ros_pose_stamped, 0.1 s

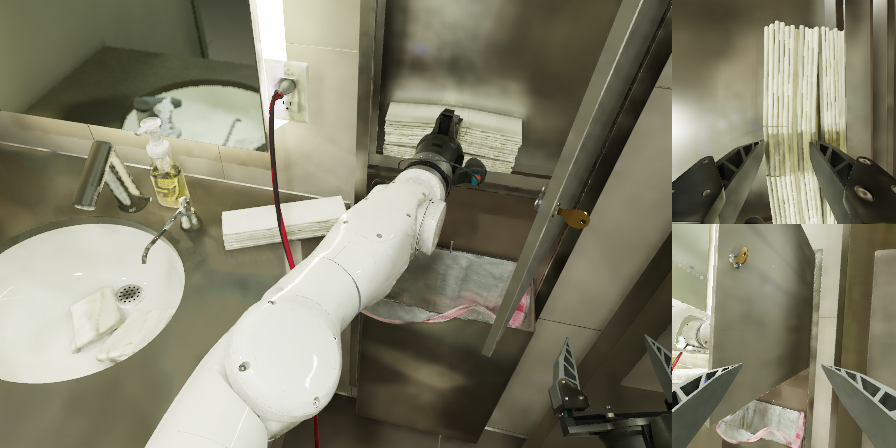R 419 -198 207, 96 18 20, 17 -98 6, 84. L 846 -27 181, 95 -25 -18, -17 5 -98, 47. Camera 78 64 712, 69 10 -72, 15 -99 0
right_pose: {position: {x: 0.4187, y: -0.1982, z: 0.2070}, orientation: {x: -0.626, y: -0.079, z: -0.774, w: 0.047}}
right_gripper: {position: 0.0844}
left_pose: {position: {x: 0.8459, y: -0.0274, z: 0.1814}, orientation: {x: -0.469, y: 0.607, z: -0.507, w: 0.393}}
left_gripper: {position: 0.0467}

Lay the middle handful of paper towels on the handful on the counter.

left_pose: {position: {x: 0.8430, y: -0.0260, z: 0.1914}, orientation: {x: -0.468, y: 0.606, z: -0.509, w: 0.393}}
left_gripper: {position: 0.0035}
